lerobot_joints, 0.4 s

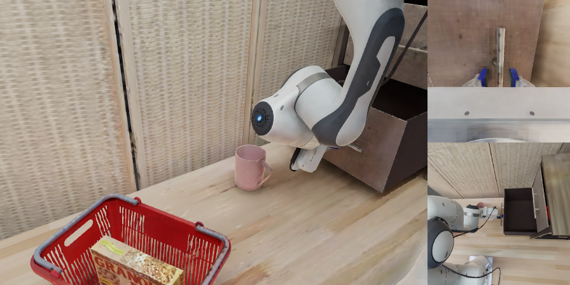R joints 3 12 -3 -150 -82 114 115, 375 -168 144, 0 -91 -42, -1 42 -91, 34. Camera -77 514 566, 72 -47 -51, -55 -84 1
{"j1.pos": 2.6, "j2.pos": 11.9, "j3.pos": -2.8, "j4.pos": -149.9, "j5.pos": -81.9, "j6.pos": 114.4, "j7.pos": 115.0, "grip.pos": 42}

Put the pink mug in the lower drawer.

{"j1.pos": 2.6, "j2.pos": 11.9, "j3.pos": -2.8, "j4.pos": -149.8, "j5.pos": -81.2, "j6.pos": 114.2, "j7.pos": 115.0, "grip.pos": 43}
